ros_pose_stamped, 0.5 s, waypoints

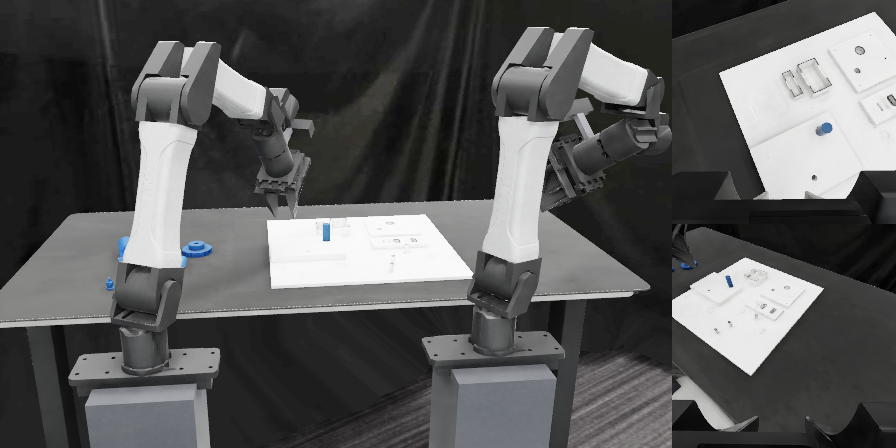R 239 -431 157, 67 46 -58, 57 -82 1, 48. L 418 44 100, 54 -24 -81, -41 -91 -1, 37. Camera -843 66 496, 94 -9 -32, -10 -100 0
right_pose: {position: {x: 0.2391, y: -0.4315, z: 0.1567}, orientation: {x: -0.847, y: -0.268, z: -0.438, w: 0.135}}
right_gripper: {position: 0.0476}
left_pose: {position: {x: 0.4184, y: 0.0444, z: 0.1002}, orientation: {x: 0.929, y: -0.202, z: 0.303, w: 0.062}}
left_gripper: {position: 0.0371}

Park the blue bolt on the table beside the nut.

right_pose: {position: {x: 0.2391, y: -0.4313, z: 0.1569}, orientation: {x: -0.847, y: -0.268, z: -0.438, w: 0.136}}
right_gripper: {position: 0.0482}
left_pose: {position: {x: 0.4574, y: -0.0343, z: 0.0824}, orientation: {x: 0.916, y: -0.272, z: 0.284, w: 0.084}}
left_gripper: {position: 0.0369}
